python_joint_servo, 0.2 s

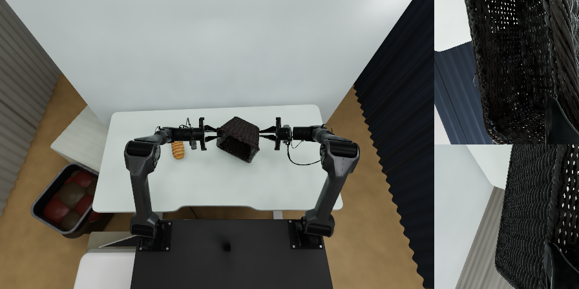R joints -11 121 -66 81 71 16, 404 -153 220, 21 91 -35, -93 8 -35, 12. L joints -9 123 -69 -93 65 -21, 404 43 223, 18 -93 -31, 93 7 35, 20. Camera -145 36 1144, 47 1 -88, -1 -100 -1
right.servo_j([-0.197, 2.119, -1.145, 1.413, 1.242, 0.283])
right.gripper.move(0.012)
left.servo_j([-0.158, 2.150, -1.203, -1.616, 1.136, -0.371])
left.gripper.move(0.020)

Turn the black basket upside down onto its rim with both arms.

right.servo_j([-0.188, 2.145, -1.070, 1.456, 1.256, -0.053])
right.gripper.move(0.011)
left.servo_j([-0.143, 2.169, -1.126, -1.640, 1.160, -0.036])
left.gripper.move(0.017)
